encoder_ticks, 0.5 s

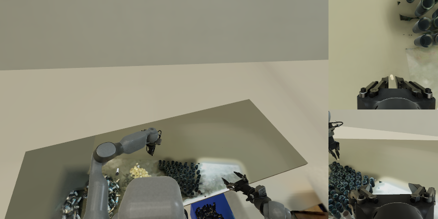R joints 41 -55 -64 123 56 -32 -52, 290 -458 238, 75 31 -58, 37 -93 -1, 89. L joints 147 83 -88 -61 -31 29 61, 558 19 15, 0 0 -100, -96 28 0, 18. Camera -46 -69 1236, 67 -2 -75, -4 -100 -1
2513,1424,1314,3445,2686,1680,1454,89,3721,2991,1049,1352,1695,2379,2747,18

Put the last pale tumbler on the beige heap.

2513,1424,1314,3445,2686,1680,1454,89,3730,2995,1050,1365,1695,2372,2750,12
